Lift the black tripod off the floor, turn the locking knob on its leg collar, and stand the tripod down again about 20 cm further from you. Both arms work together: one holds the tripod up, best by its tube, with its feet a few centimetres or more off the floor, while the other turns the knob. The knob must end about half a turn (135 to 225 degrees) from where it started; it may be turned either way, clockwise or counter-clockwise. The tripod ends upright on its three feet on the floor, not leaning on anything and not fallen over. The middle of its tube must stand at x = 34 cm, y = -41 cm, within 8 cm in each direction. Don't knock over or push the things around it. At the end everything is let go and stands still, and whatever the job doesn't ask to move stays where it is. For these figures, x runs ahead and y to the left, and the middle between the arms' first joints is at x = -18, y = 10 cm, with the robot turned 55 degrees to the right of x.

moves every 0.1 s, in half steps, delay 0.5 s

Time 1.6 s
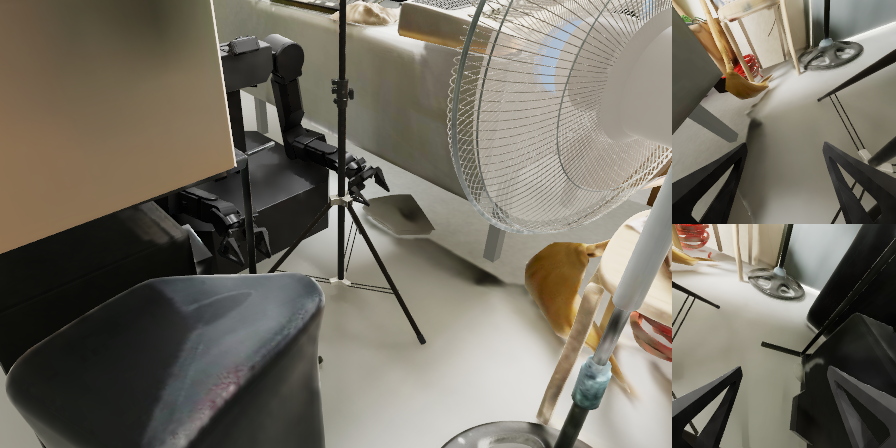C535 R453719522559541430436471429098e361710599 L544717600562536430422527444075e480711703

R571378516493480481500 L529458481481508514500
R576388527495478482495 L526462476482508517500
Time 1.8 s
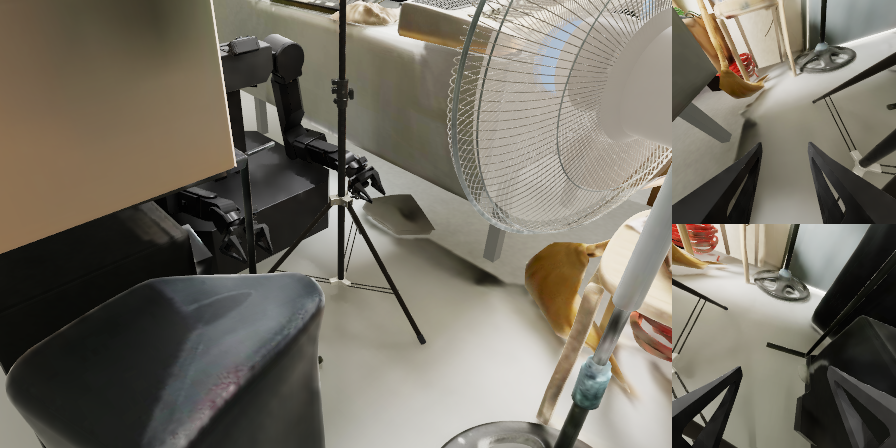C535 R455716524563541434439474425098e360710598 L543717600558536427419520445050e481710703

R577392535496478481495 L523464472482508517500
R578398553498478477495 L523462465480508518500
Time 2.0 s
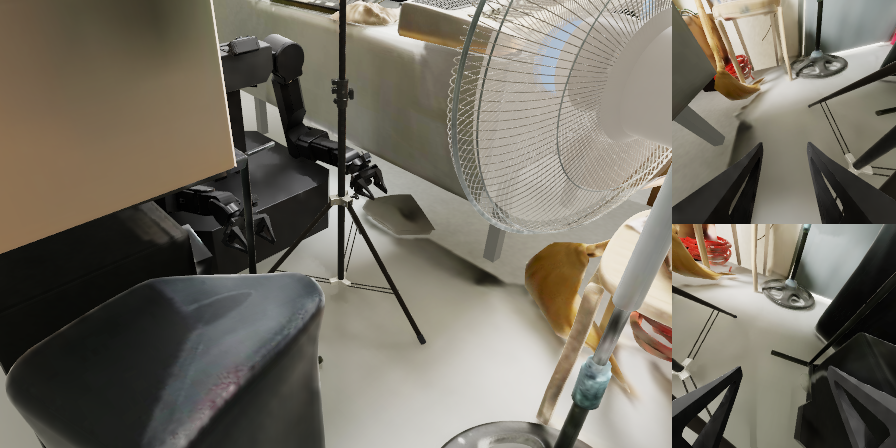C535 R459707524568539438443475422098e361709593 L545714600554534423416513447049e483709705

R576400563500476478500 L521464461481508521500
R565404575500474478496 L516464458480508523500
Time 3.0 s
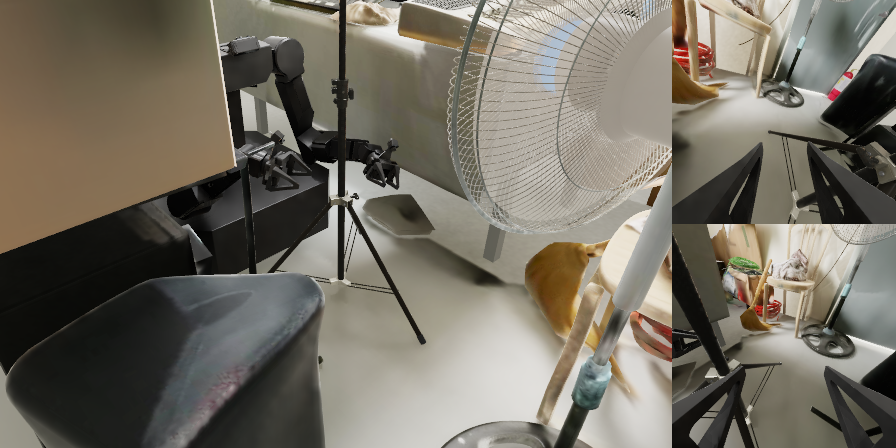C535 R489666546592519466467491406089e388709581 L551698586529519406415461466049e495709692

R512456539498494489500e523490484 L505488486496504507500
R504470519497498493500e504492476 L498488489496504502500
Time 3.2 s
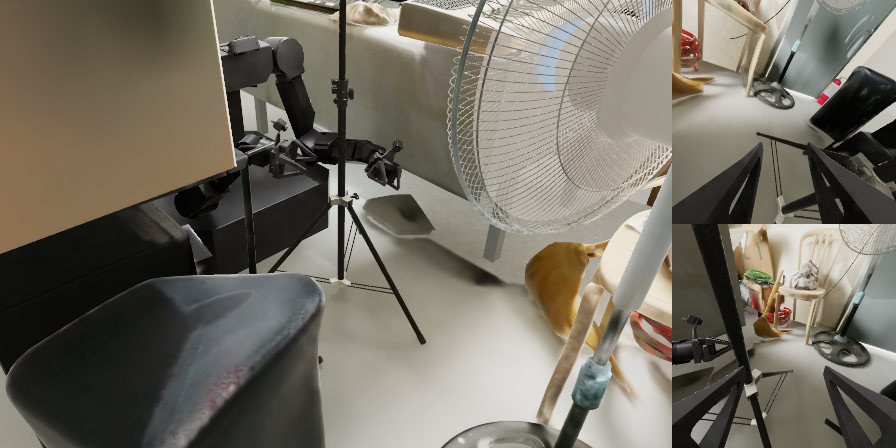C535 R492659556595514473474495404089e394710583 L551696582523517404418451472049e496709688

R499480512492496497500 L503490492
R494484498493500496500 L500490493
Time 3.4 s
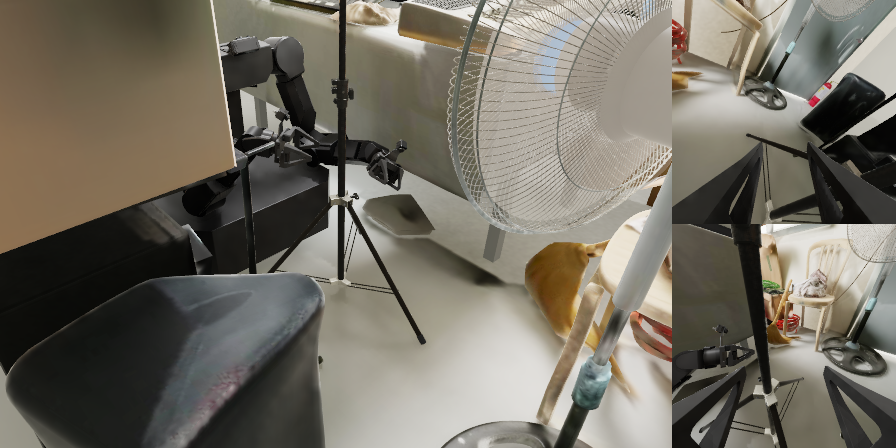C535 R495654564597509479479499402089e399710586 L551694579518514403420444477049e498708685

R494488498495500497500 L500488493
R496488499 L500488493
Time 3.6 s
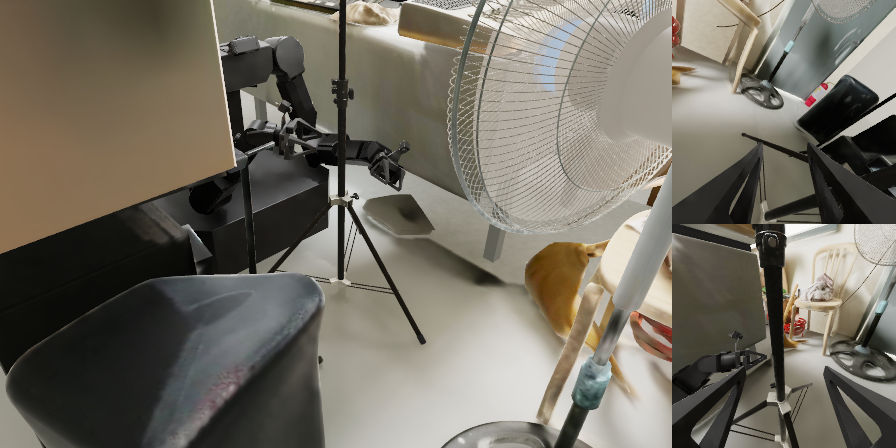C535 R497651569598507482481503402089e403710587 L552693578515514402422441480049e499708684

R496488499 L502492494
R496488499 L501496496
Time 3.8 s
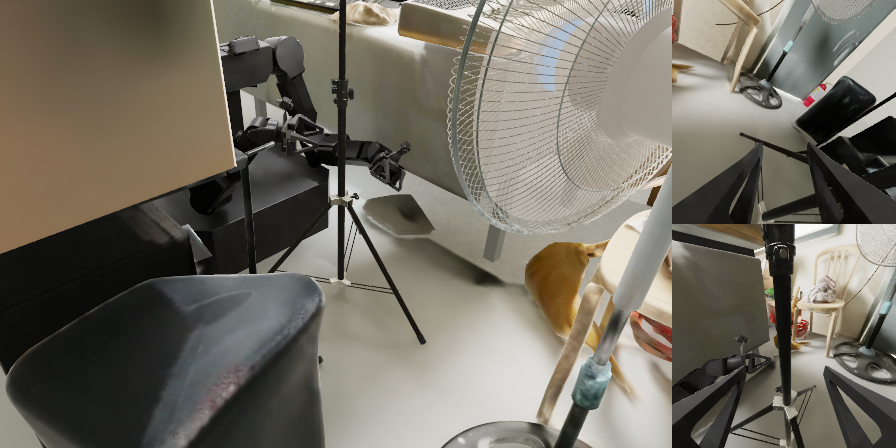C535 R498649571598506483483503402089e404710586 L552693578515514402423440480049e499708684

R498492499
hold
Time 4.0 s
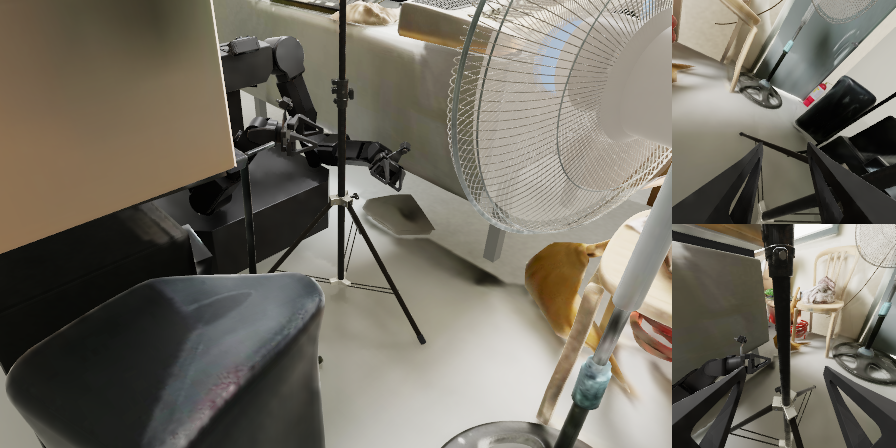C535 R498649571598505483483503402089e404710586 L552693578515514402423440480049e499708684

hold
hold
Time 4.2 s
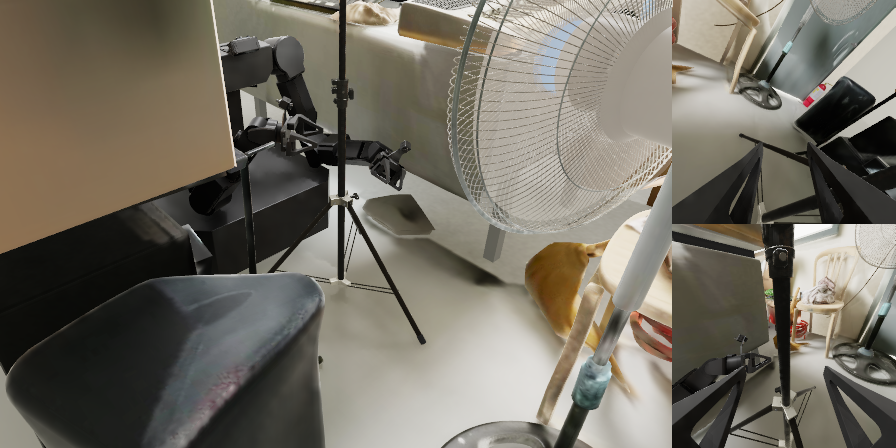C535 R498649571598505483482503402089e404710586 L552692578514513402422440481049e499708683

hold
hold
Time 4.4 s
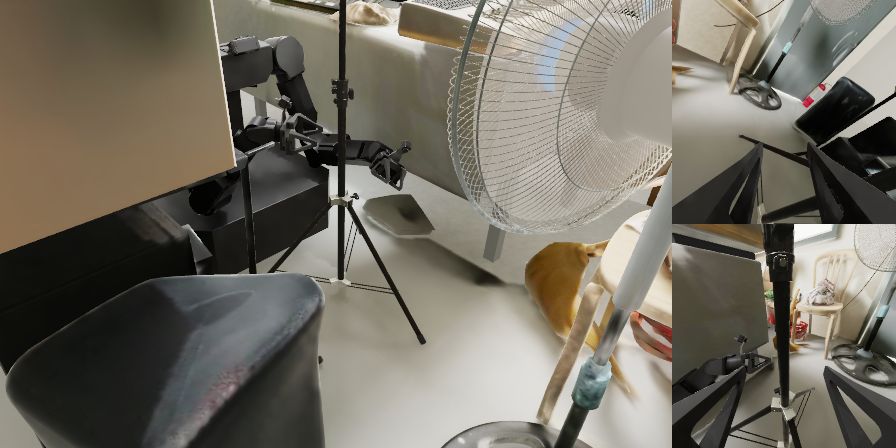C535 R497648571598504482482502402089e404709585 L552692577514513402422440481049e499708683

R507502497e502498497
R523506491503508502500e512494489
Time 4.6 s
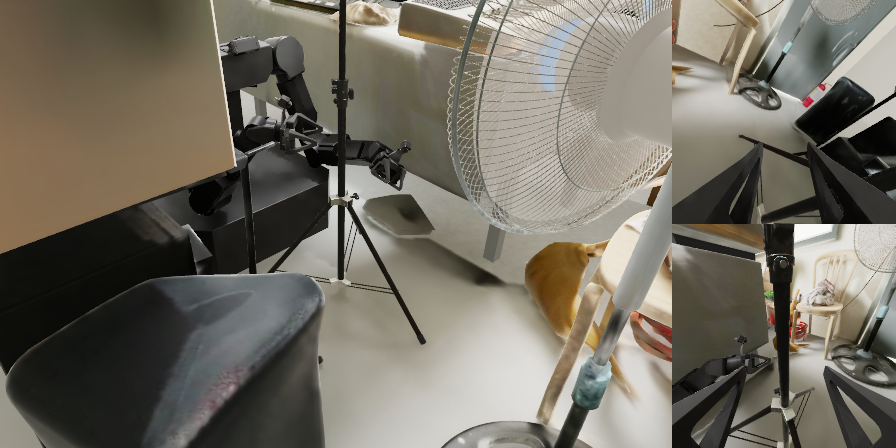C535 R497648571598504482482502402089e404709585 L552692577514513402422440481049e499708683

R548514486507514504500e528488480
R570524492506516506500e541482475
R579530490506522506500e550476476
R579526498504522505500e554474476
R572518505498522503500e558472479
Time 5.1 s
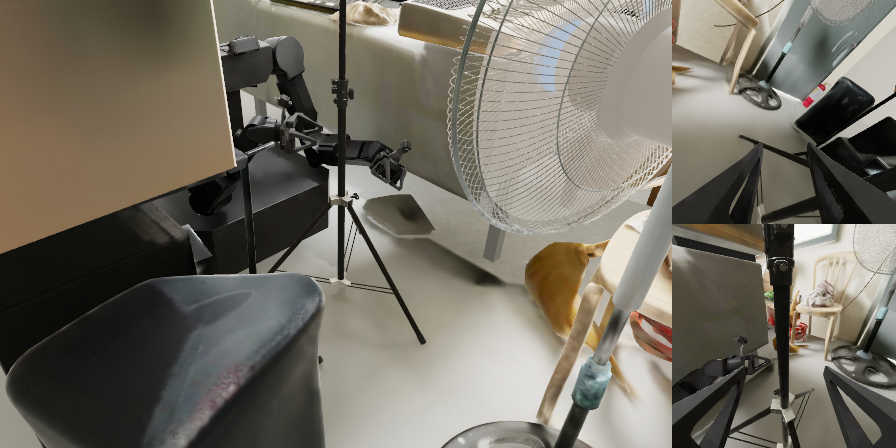C535 R498647570598503481481502402089e404709584 L552692577514513402422440481049e499708683

R562508513493520500500e555474486
R548508518493514500500e543480493
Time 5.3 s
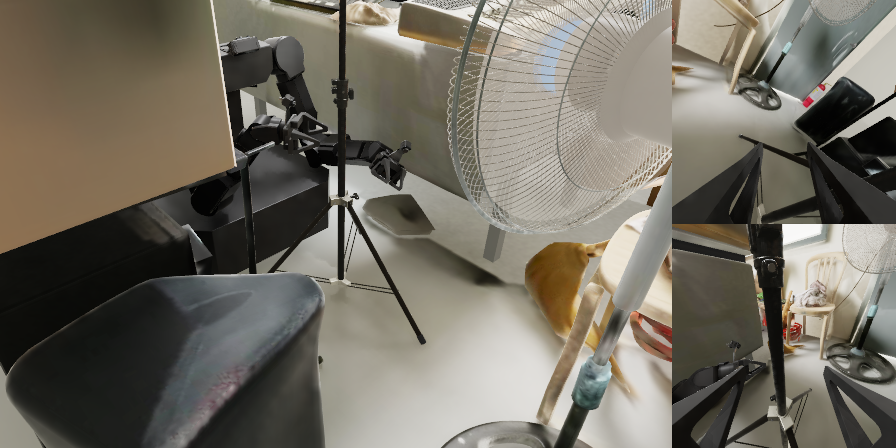C535 R502647567596504474473504404089e407707582 L552692577514513402422440481049e499708683

R535508516497506501500e530488498
R521506512e517494504
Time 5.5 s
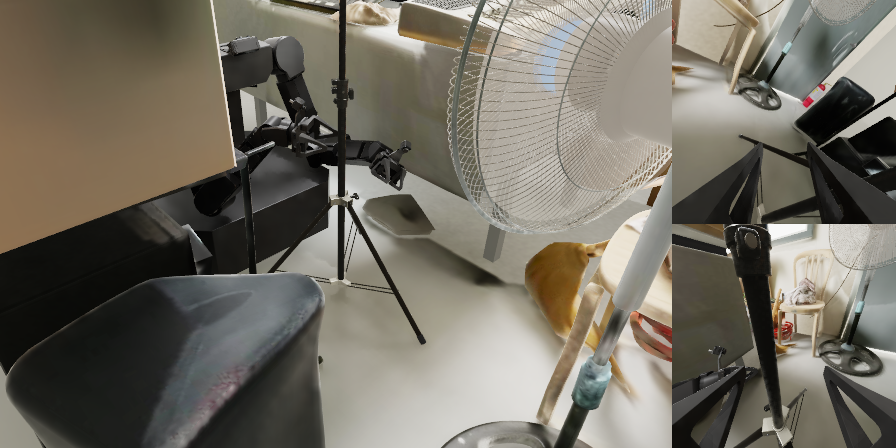C535 R508649565593505463463504407089e411705578 L552692577514513402422440481049e499708683

R512502511
R509502511
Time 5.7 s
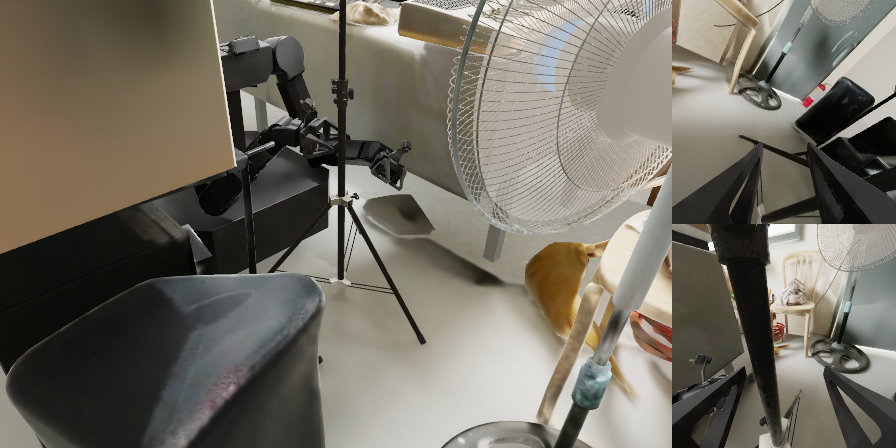C535 R513650563589503454454503411089e416702575 L552692577514513402422440481049e499708683

R509502511
R509502511
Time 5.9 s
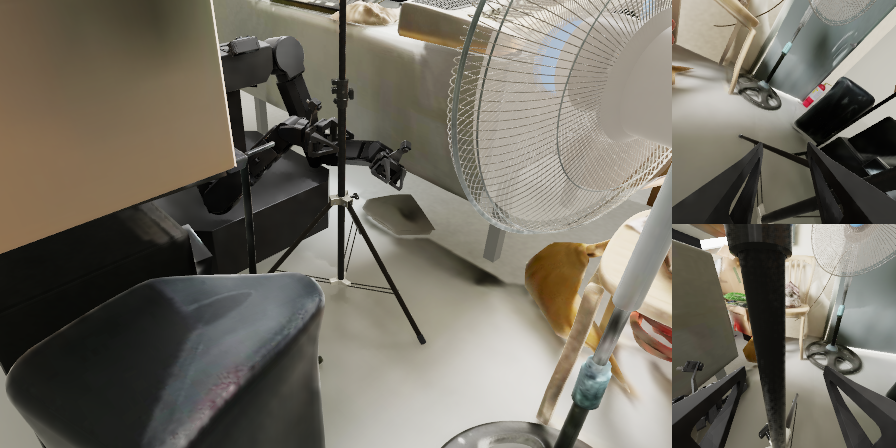C535 R516650564587502450450501413089e419700574 L552692577514513402422440481049e499708683

R509502511
R509502508
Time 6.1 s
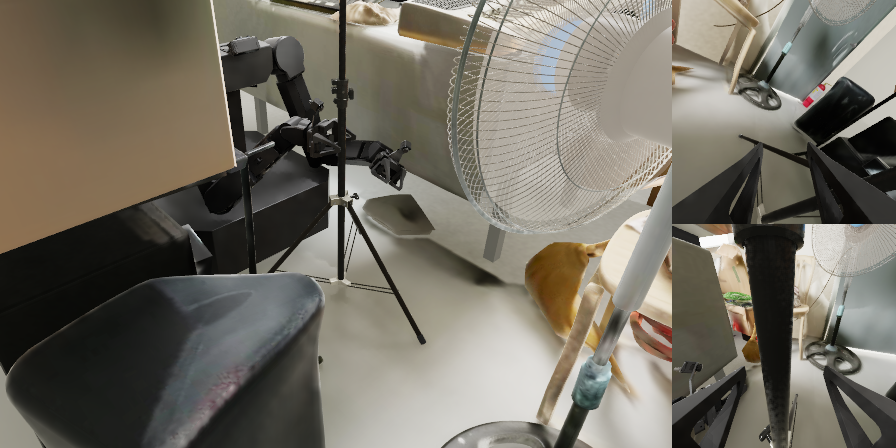C535 R517650564586502450450500414089e419700574 L552692577514513402422440481049e499708683

R505504503
hold
hold
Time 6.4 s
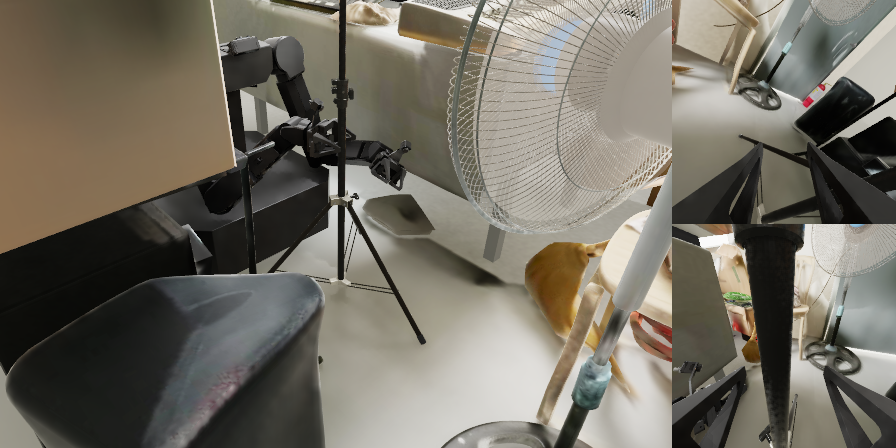C535 R517650564586502450449500414089e420700574 L552692577514513402422440481049e499708683

hold
R500500500500500500460
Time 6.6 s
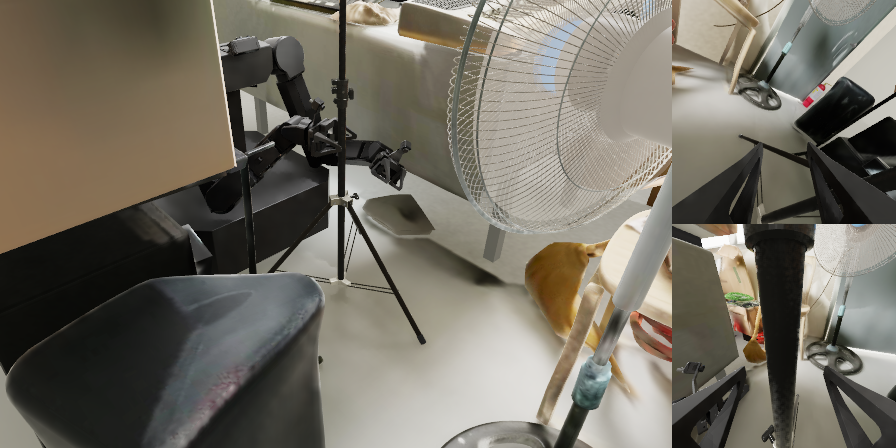C535 R518650565587502450450501413089e420700574 L552692577514513402422440481049e499708683

R500500500500500500460
R500500500500500500460
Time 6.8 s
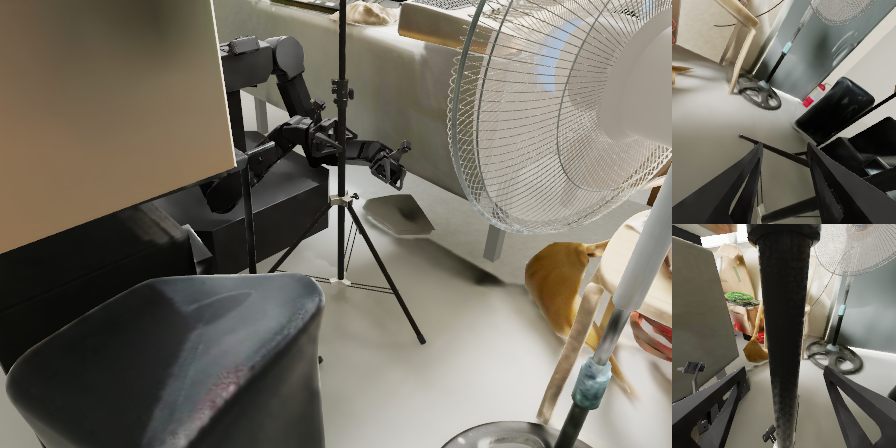C535 R518650565587502450450501413089e421700575 L552692577514513402422440481049e499708683

R500500500500500500460
R500500500500500500460
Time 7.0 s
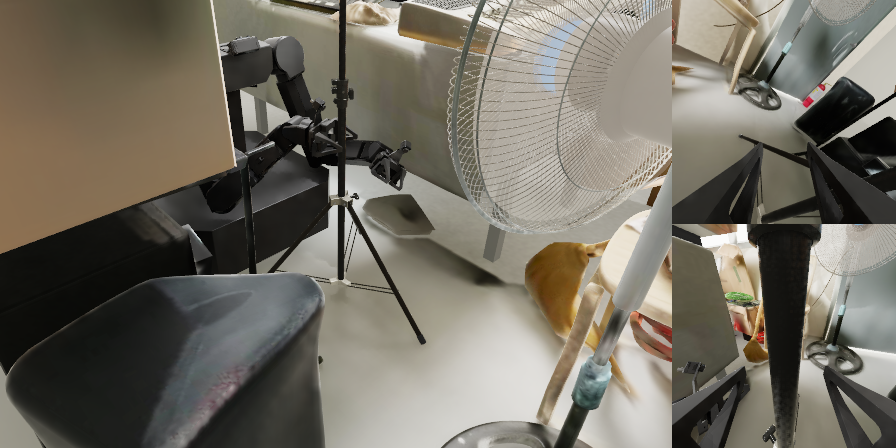C535 R518650565587502450450501413089e421700575 L552692577514513402422440481049e499708683

R500500500500500500476
R500502500500500500480
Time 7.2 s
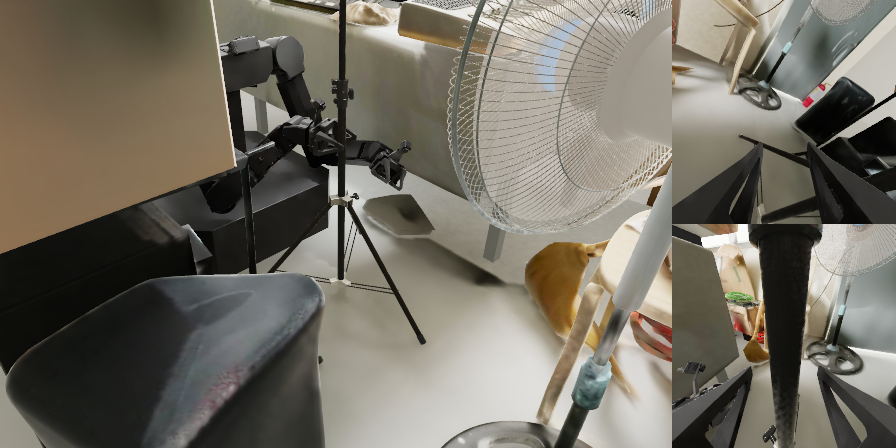C535 R518650565587502450450501413065e421700575 L552692577514513402422440481049e499708683

R500500500500500500480
R500502500500500500480
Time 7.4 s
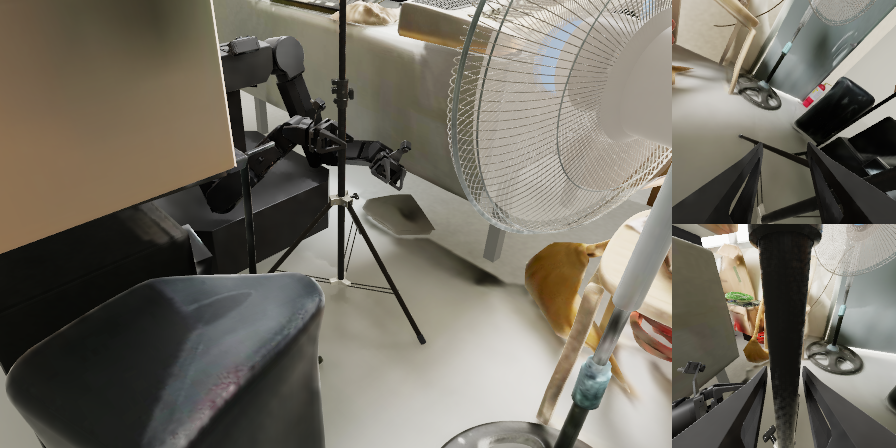C535 R518650565587502450450501413031e421700575 L552692577514513402422440481049e499708683

R500494500 L498498496498502503500
R500486500 L497496493498502506500
